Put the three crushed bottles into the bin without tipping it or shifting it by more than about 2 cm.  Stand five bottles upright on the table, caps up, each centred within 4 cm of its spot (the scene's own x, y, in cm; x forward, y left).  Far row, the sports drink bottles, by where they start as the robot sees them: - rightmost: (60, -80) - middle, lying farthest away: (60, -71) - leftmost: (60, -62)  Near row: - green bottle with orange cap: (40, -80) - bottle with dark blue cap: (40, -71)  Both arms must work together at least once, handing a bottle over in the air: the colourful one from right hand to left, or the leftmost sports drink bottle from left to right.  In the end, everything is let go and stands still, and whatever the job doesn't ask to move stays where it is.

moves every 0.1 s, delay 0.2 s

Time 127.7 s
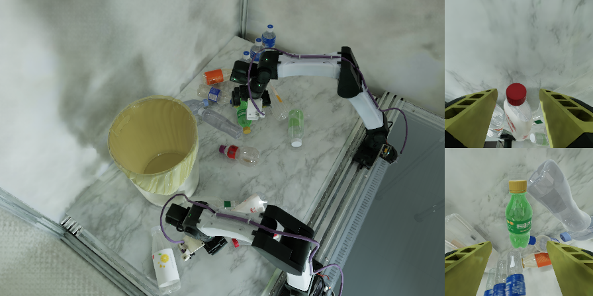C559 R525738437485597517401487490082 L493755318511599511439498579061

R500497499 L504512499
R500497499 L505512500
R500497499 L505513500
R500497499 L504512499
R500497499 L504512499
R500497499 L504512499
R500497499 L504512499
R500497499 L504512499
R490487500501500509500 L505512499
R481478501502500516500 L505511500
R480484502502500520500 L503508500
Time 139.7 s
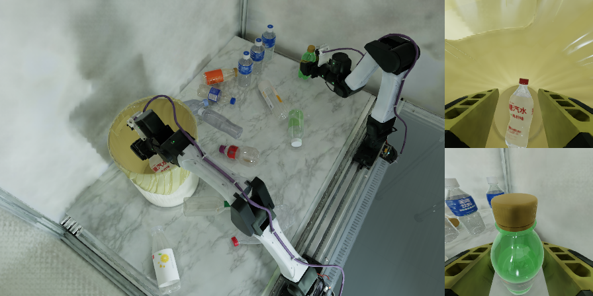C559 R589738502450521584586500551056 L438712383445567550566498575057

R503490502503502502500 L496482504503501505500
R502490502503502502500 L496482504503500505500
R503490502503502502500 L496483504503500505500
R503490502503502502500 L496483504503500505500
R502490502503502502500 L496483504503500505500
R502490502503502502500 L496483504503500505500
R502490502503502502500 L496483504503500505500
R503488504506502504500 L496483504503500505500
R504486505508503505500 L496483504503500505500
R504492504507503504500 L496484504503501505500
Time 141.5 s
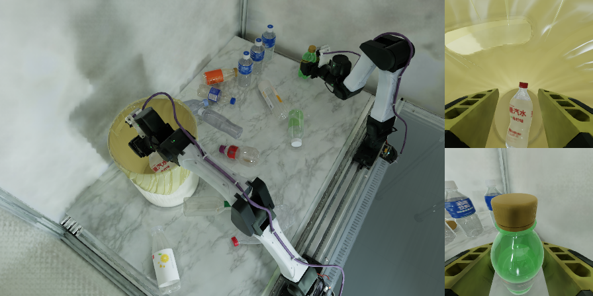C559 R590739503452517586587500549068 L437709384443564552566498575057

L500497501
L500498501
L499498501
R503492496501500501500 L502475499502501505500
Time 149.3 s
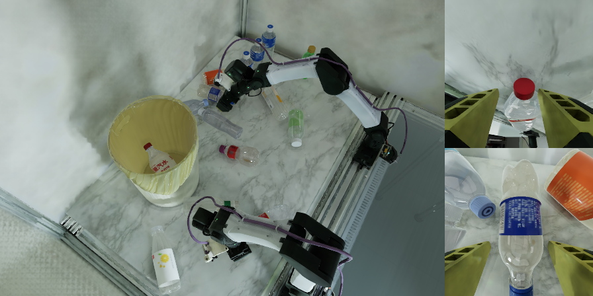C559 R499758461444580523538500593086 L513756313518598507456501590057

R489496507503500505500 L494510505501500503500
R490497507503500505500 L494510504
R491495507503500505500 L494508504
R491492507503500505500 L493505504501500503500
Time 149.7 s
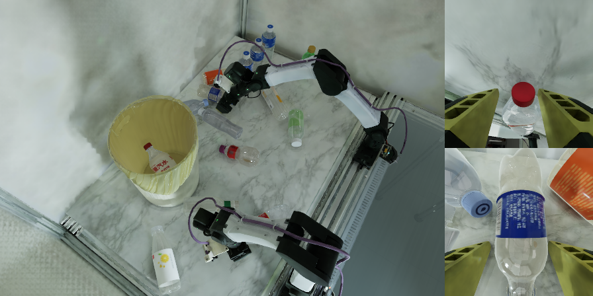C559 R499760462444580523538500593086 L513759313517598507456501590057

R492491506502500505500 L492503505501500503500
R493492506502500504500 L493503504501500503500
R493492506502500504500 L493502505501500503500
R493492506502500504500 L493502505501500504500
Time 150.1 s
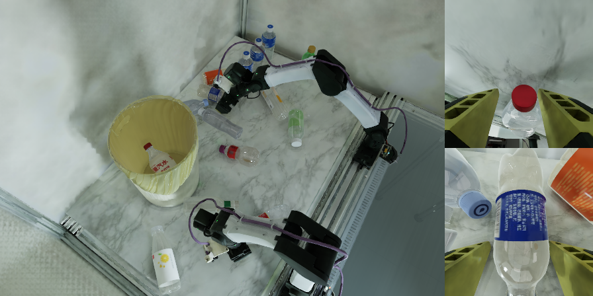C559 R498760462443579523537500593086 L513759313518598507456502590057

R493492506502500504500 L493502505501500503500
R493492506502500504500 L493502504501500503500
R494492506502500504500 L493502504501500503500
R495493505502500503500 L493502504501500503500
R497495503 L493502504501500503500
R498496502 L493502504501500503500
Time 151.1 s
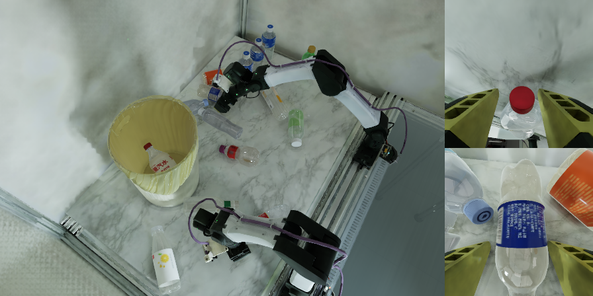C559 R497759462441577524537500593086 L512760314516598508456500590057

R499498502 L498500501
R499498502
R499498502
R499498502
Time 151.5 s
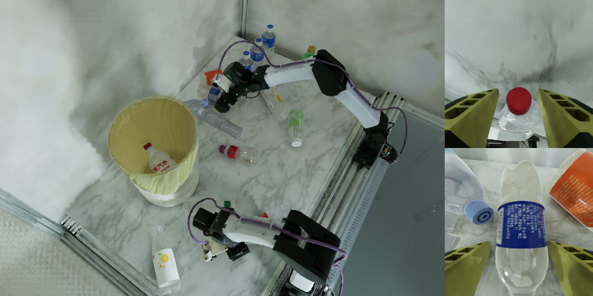C559 R496759462441577524537500593086 L512760314515598508456499590057

R499498502
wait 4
R500500500500500500494 L499500500500500500494
R500500500500500500494 L500500500500500500494
R500500500500500500488 L500500500500500500488
R500500500500500500488 L500500500500500500488
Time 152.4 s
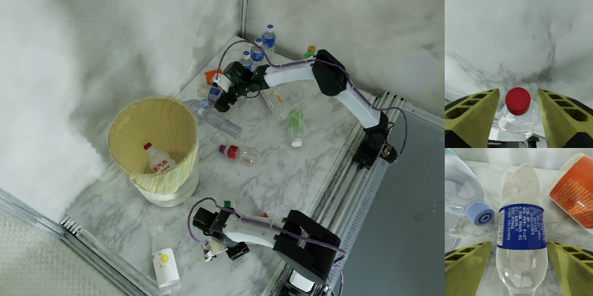C559 R496758462441577524537500593081 L512760314515599508456499590052

R500500500500500500488 L500500500500500500488
R500500500500500500488 L500500500500500500488
R500500501500500500488 L500500500500500500488
R500500501500500500488 L500500500500500500488
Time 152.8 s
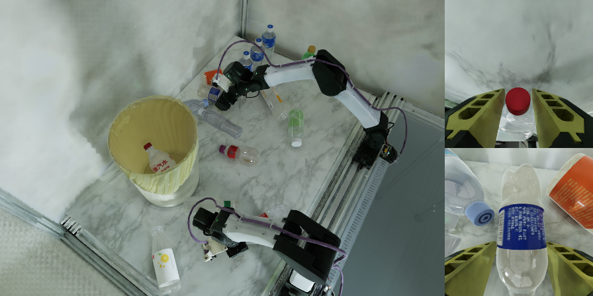C559 R496758462441577524537500593062 L512760314515599508456499590034

R500500500500500500488 L500500500500500500488
R500500499500500500488 L500500500500500500488
R500500499500500500488 L500500500500500500494
R501500500500500500488 L500500500500500500494
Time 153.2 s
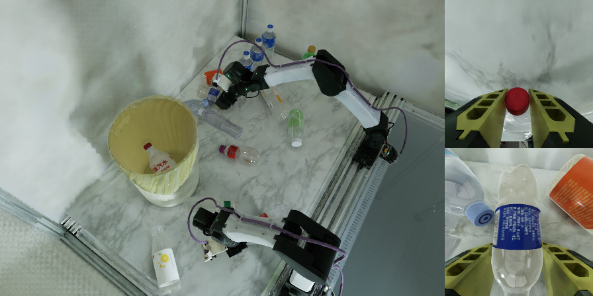C559 R496758462441577524537500593053 L512760314515599508456499590029

R501500500500500500494 L500500500500500500494
R501500500500500500494 L500500500500500500504
R501500500500500500494
R501500500500500500504
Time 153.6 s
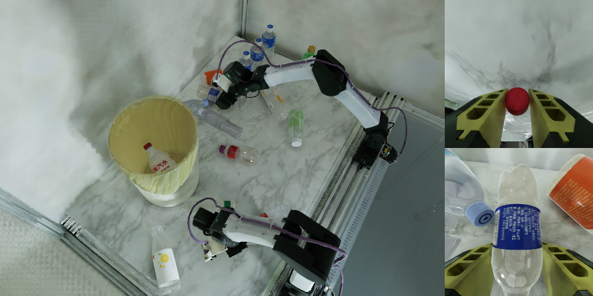C559 R496758462441577524537500593053 L512760314515599508456499590029

R504486498 L501486499
R507471497500500499500 L501473498
R509452495 L502457498
R511433494501499499500 L501444499
R517420497505498498500 L496435501503498503500
R522414501509497497500 L494433500505497503500
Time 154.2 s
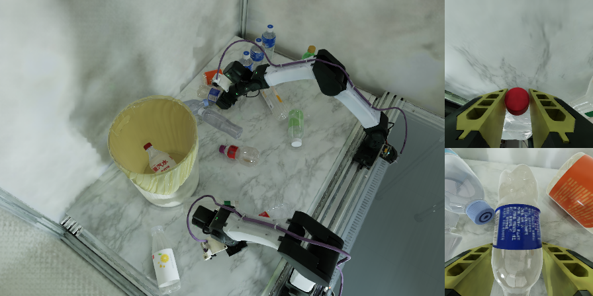C559 R497756462443579523537500593053 L510752315513599509456497590029

R543432504514492487500 L484427504511495508500
R562454507518488476500 L475420509517494513500
R576467506521483469500 L467413511521492519500
R584472506523479465500 L465408513524493522500
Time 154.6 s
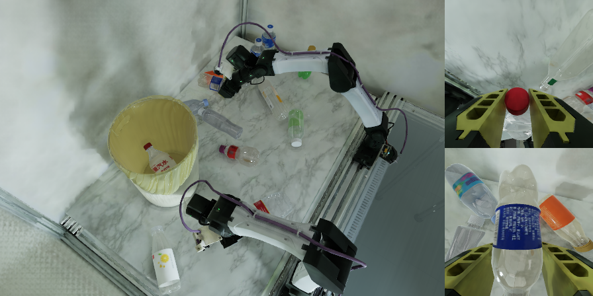C559 R502736462443578526528489595053 L503732318502598518455485588029

R588473507523477463500 L462404513525494525500
R587469508524475463500 L458400514526494528500
R588467509524474462500 L455403515526494528500
R589468510524474461500 L453405516525495527500
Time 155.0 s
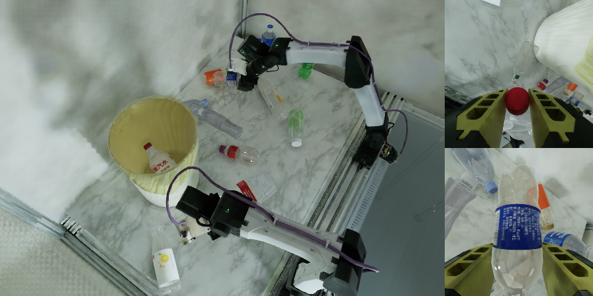C559 R521728464460585534500463593054 L490705322476589538456455578029

R589470513523475460500 L450402517525496530500
R589472515523475459500 L446400517525496531500
R587475518522476458500 L443402518523497533500
R586478519521477457500 L440401518522498535500
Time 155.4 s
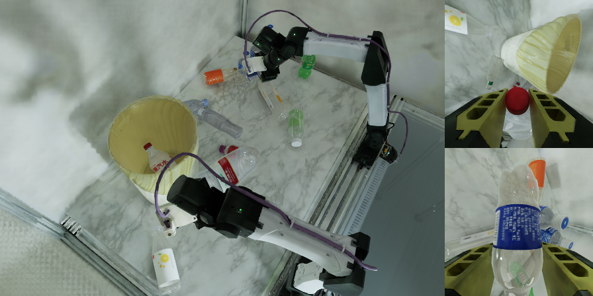C559 R541720468476586546463448577054 L477679327453570554467430563029

R579482522521479456500 L436404521518499538500
R574485523520481456500 L433406524515499541500
R567491523519483455500 L430419528508500543500
R562495524518484455500 L429431530502500545500
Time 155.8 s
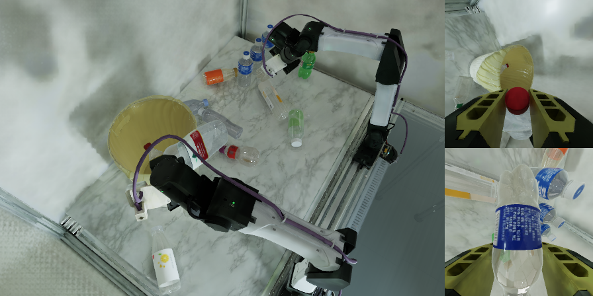C559 R560716476494580559430454555054 L459658334436546562487414550029

R554499522516486458500 L436454539493503544500
R547500520514488461500 L443471545486505543500
R535506513510490470500 L456491552480508540500
R525513508506491476500 L464503555475509538500
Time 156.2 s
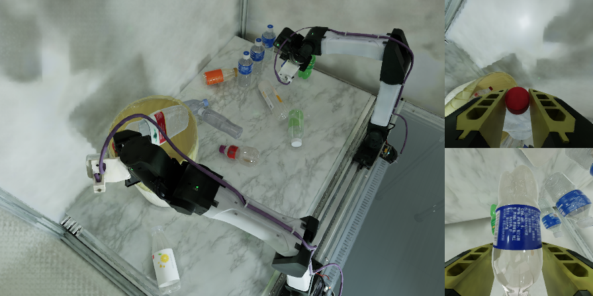C559 R573721482513571569409481537054 L438652347429528564514416553029

R520525503503495483500 L476516558472511535500
R517534501502498486500 L482523559471512532500
R514529502502500490500 L491531558471513528500
R511520503502501492500 L496537557472513525500
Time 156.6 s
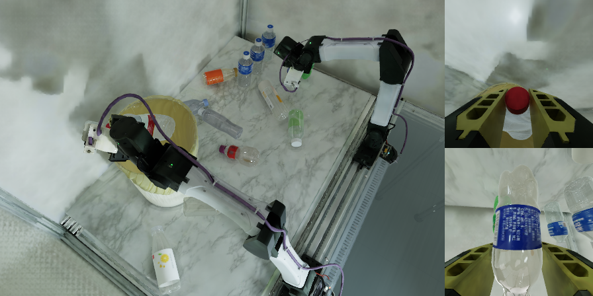C559 R576728484517567572404495528054 L430667367433532567540439569029

R510506503503502495500 L503541550474513521500
R512500502503502495500 L506541545476513518500
R515500500502503494500 L506539531479510512500
R517501499501503493500 L504538520483508508500
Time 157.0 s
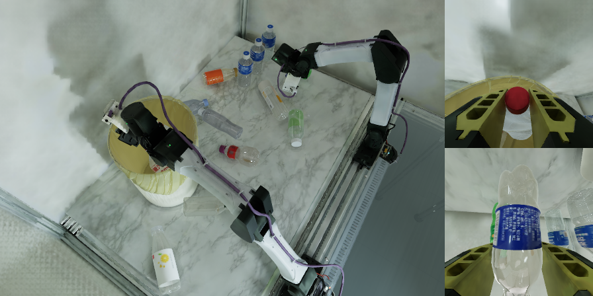C559 R575733485517566573404495527054 L433686387440542568559465573029

R517501499501503492500 L506514505490504508500
R517501499501503492500 L508492496496502509500
R517501499501503492500 L508491491498501509500
R517501499501503493500 L506477490502500512500
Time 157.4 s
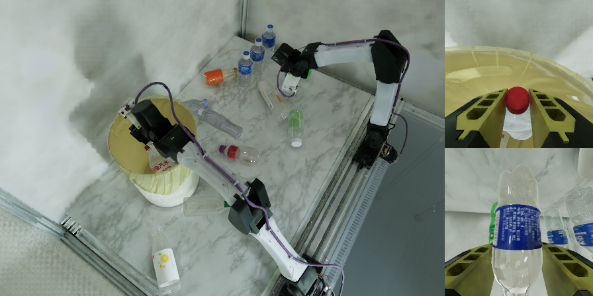C559 R575733485517566573404495527054 L438704392448555565564475573029

R517500498501503493500 L501465491504500514500
R516501498501502493500 L498464494505499514500
R515501497500502493500 L495460496505499514500
R515502497500502494500 L493457497506499514500
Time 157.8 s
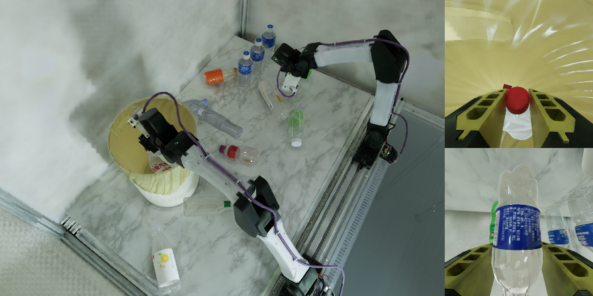C559 R575733485518565574404495527054 L442709390449558563564477573029

R515502497500502494500 L495473500504501509500
R515502497500502494500 L498492503502503504500
R515502497500502494500 L497491503502503504530
R515502497500502494500 L497491503502503504530
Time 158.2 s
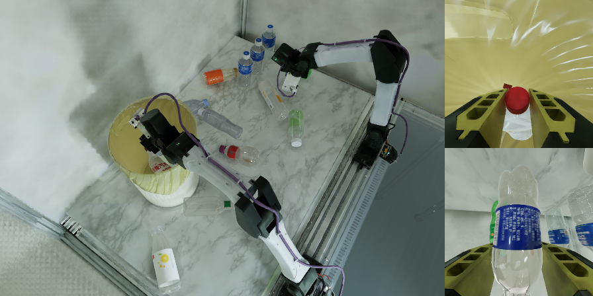C559 R575733485518565574404495527054 L442709390449558563564477573029

R515502497500502494500 L497490502502502504518
R513502497500501495500 L497490502502502504500
R509500497500501496500 L497490503502502504500
R505498498 L497490502502502504500
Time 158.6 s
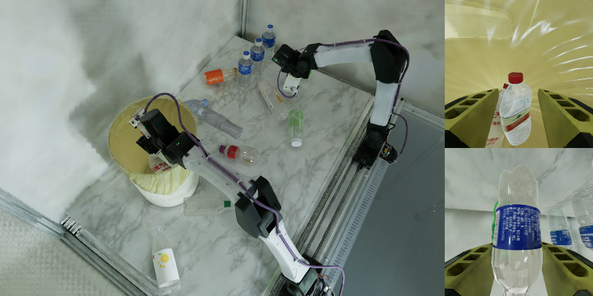C559 R577734485520564574404498528054 L442709390449558563564477573058

R503496498 L497490502502502504500
R503497498 L497490502502502504500
R503497498 L497491502502502504500
R502497498 L497490502502502504500
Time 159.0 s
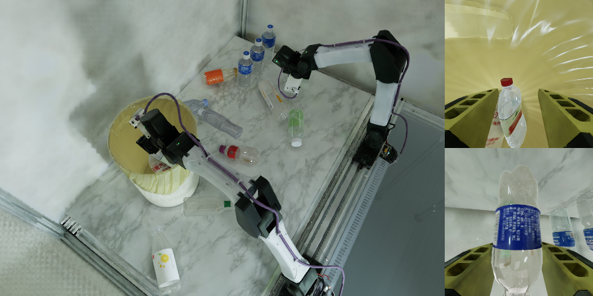C559 R578734485522563574404499529054 L442709390449558563564477573058

R502497498 L497491503502502504500
R502497498 L497491502502502504500
R502497498 L497490502502502504500
R502497498 L497491502502502504500
R502497498 L497490502502502504500
R501497499 L497490502502502504500
R500496500 L497491502502502504500
R499496500 L497491502502502504500
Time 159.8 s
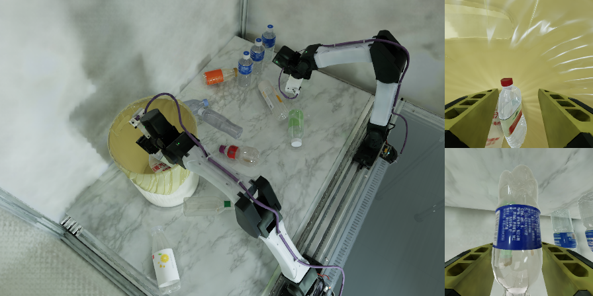C559 R579734485523564574404501529054 L442709390449558563564477573058

R499496500 L497490502502502504500
R498499500501500502500 L497491502502502504500
R496501501501500503500 L497490502502502504500
R497505500501500503500 L497490502502502504500
R497508500 L497490502502502504500
R498508500 L497490502502502504500
R496505501501500503500 L497490502502502504500
R495505502501500503500 L497491502503502504500
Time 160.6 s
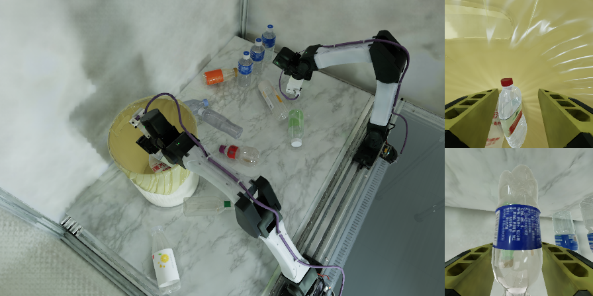C559 R580736484524564573404503529054 L442709390449558563565478573058

R496506502 L497491502503501503500
R496506501501500502531 L496492501503500503500
R496506501501500502531 L497492500502500502500
R496506502501500502518 L497492500
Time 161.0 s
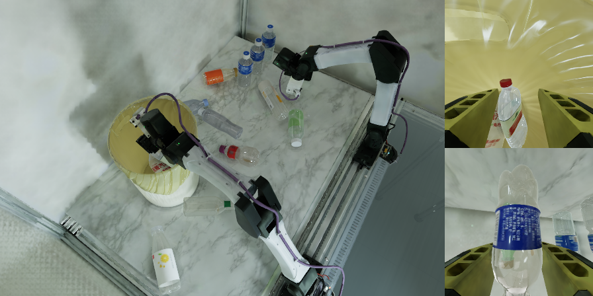C559 R580736484524564573404502529066 L443709390449557564566478572058

R496506502 L497493500
R496506502 L497493500
R496506501 L497493500
R494493495 L500474495503500504500
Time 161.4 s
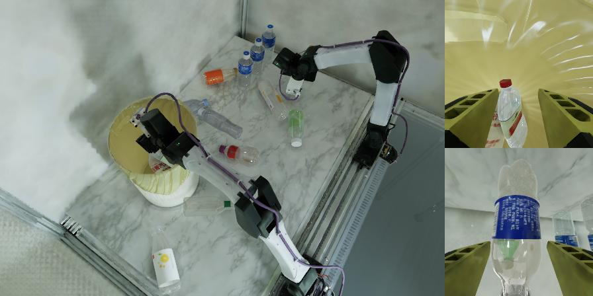C559 R580736484523564573404502529083 L443709390449557564566478572058

R493479488500500503500 L503455490505500506500
R491465481500500504500 L507437483506500507500
R489452474501500506500 L512420476506500507500
R485454469497500510500 L518406470509499505500
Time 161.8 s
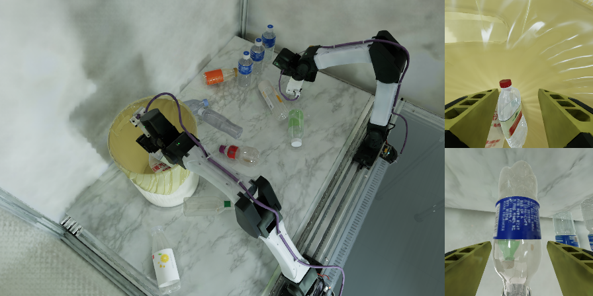C559 R579734483524564573404502529083 L443706390449556565567478571058

R485462467493501513500 L522402466511498503500
R477484469486503517494 L534416467516498494500
R469502469480505520494 L543433471519497485500
R456508468475506526488 L548439474522498480500
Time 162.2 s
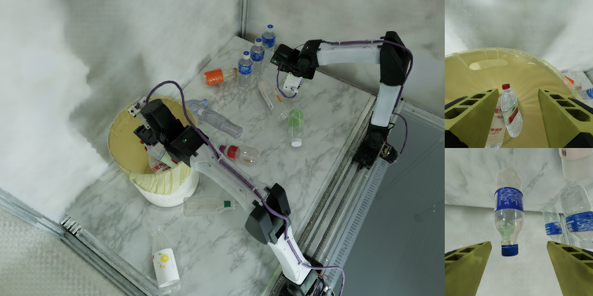C559 R573723475517567572404493529081 L448681384447547570568475569058

R445513466471507530488 L549442475523498478500
R437513467468508534488 L543449478521498480500
R431510468467509537488 L537455479519497482500
R427506471465509538488 L527469483515497486500
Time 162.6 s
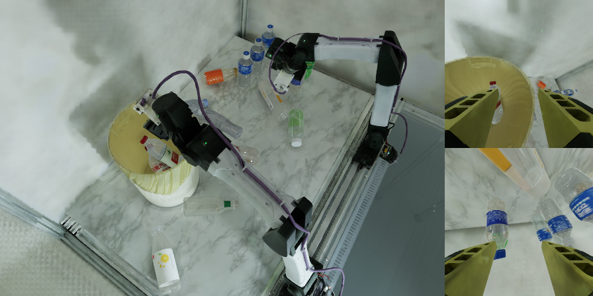C559 R559724469501583556411475538065 L462662378453538580563451560058

R424504474464508538488 L519480487510498488500
R421502474463507538488 L511487489507498492500
R419498476462507538492 L507487490505498495500
R418493477461506538500 L503501496501498495500
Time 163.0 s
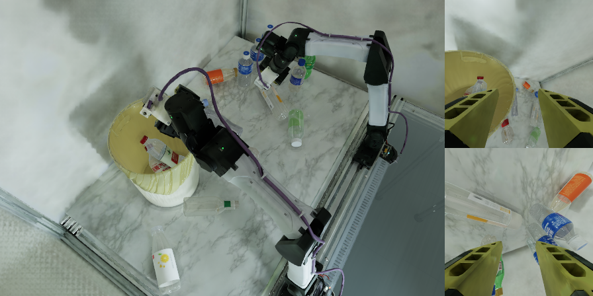C559 R541727463477592531425463555046 L469654376455533583557439555058

R416488478460505538500 L500514502498499494500
R418484479460504537500 L499513502498499494500
R419480481459503536500 L498513501498498494500
R423477483459501535500 L498512500499498495500
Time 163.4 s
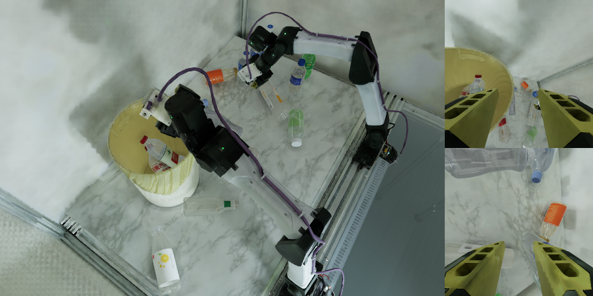C559 R521729460453588504442465574043 L469655376456533583556438555058

R427474485459500534500 L497511500499498495500
R436475488461498531500 L497510500499498496500
R444475491464497529500 L498507500499498496500
R454478492471496524500 L498507500499498496500
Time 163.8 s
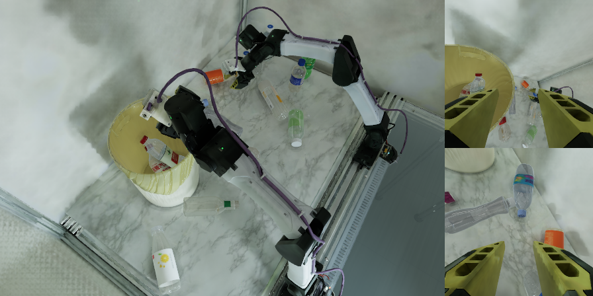C559 R502729458432571480455481587043 L469656376456535583555437555058

R462481493476496521500 L498507500499498496500
R468495488484496515500 L497507500499498496500
R471510483490496511500 L497507500499498496500
R477513484494495508500 L497506500500498497500
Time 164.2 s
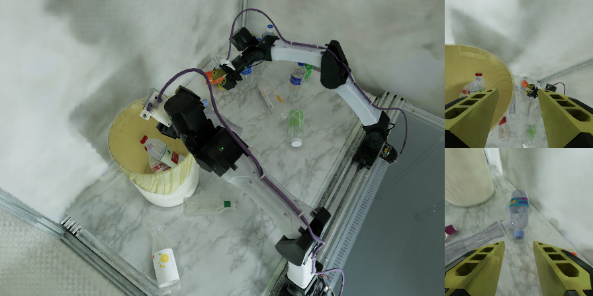C559 R492731458423555469460496592043 L469656376456535583554437555058

R482512486495495507500 L498504500
R486504486496494507500 L498503500
R488495488497495508500 L498503500
R492497493498496506500 L498503500
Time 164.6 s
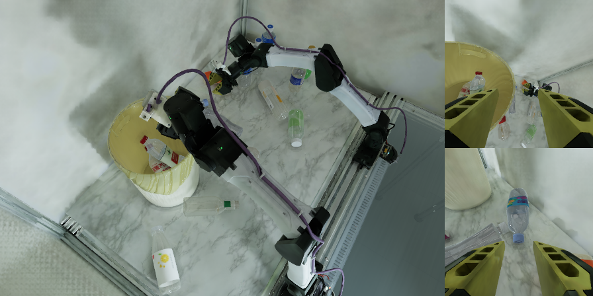C559 R489738458422554468461499592043 L469657376457536583553436556058

R497503497498497504500 L498503500
R497504496497497503500 L498503500
R497504495497496503500 L498502500
R495501493498496504500
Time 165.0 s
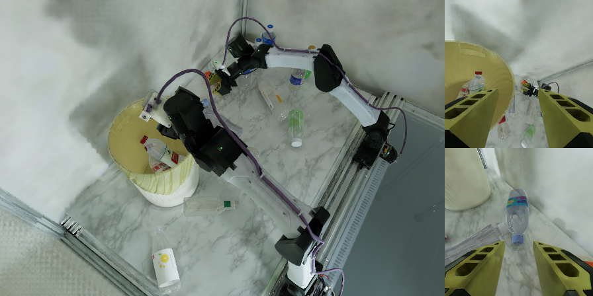C559 R488738458422554468461499592043 L469657376457536583552436556058

R495501493498496504500
R495501492498496504500
R495501493498496504500
R495501493498496504500
R495500493498496504500
R495501493498496504500
R495501493498496504500
R495501493498496504500
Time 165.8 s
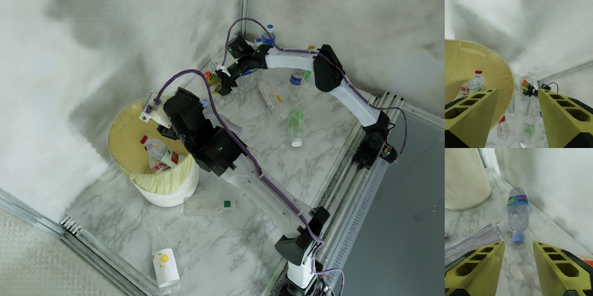C559 R489738458422554468461499592043 L469658376456536582552435556058

R495501493498496504500
R495501493498496504500
R495501494498496504500
R497501495498497503500
R498499496498497502500
R498496496498498502500
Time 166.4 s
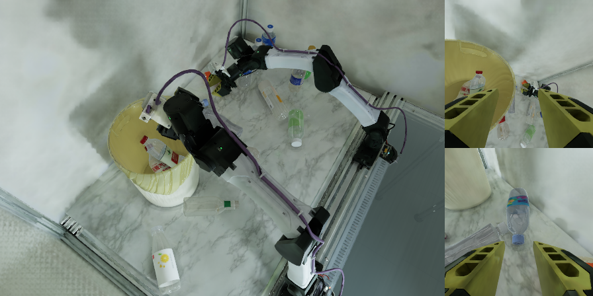C559 R488740457422553467460499592043 L469658376456536582552435556058

R498496496498498502500
R498495497499498502500
R498495497499498502500
R498495497499498502500
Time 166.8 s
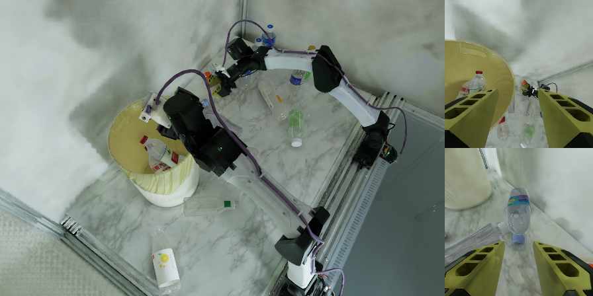C559 R488740457422552466460499592043 L468657376456536582552435556058

R498495497499498502500
R498495498499498502500
R498495498
R498494499
R498493500
R498492500
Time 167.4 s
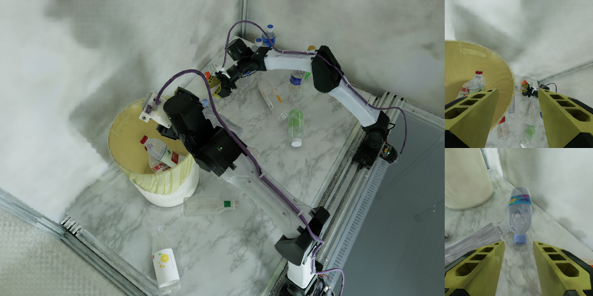C559 R488741457422552465459501591043 L468657376456536582552435556058

R498492500
R491490499502500505504
R484487498503500507500
R478501497503500507506
R475514494502500506500
R480515494502501504500
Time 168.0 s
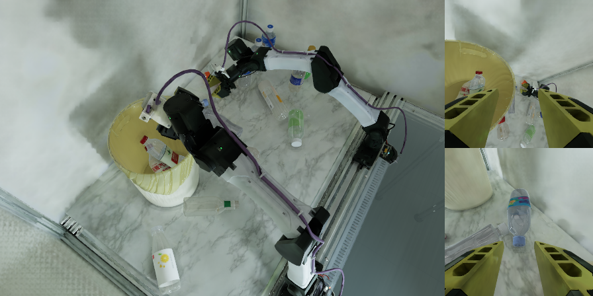C559 R486740457420550465459498591048 L468657376456536582552435556058

R485517495501501502500
R487510499501501502500
R487506502502502503500
R491507501502502502500
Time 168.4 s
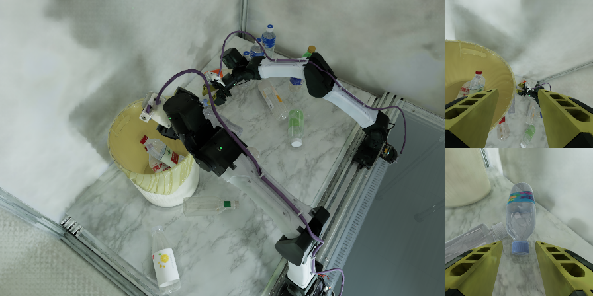C559 R482750454421549463457499590050 L469657376456536582552435556058

R494506500501502501500
R495504500
R496507500501502499500
R497509500
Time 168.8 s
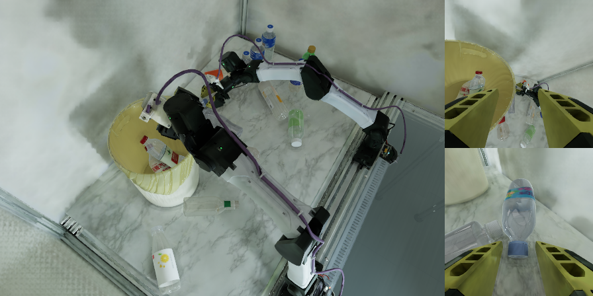C559 R481752454420548464458498591050 L469657376456536582552435556058

R497508500
R497502500
R497500500
R498501500501502499500
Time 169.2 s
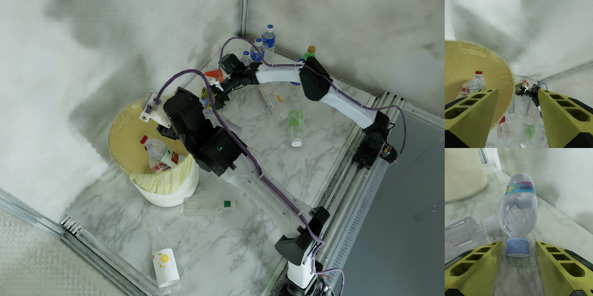C559 R481756454421549463458500591050 L469657376456536582552435556058

R498503500501502498500
R498503500
R498502500
R498501500
R498499501
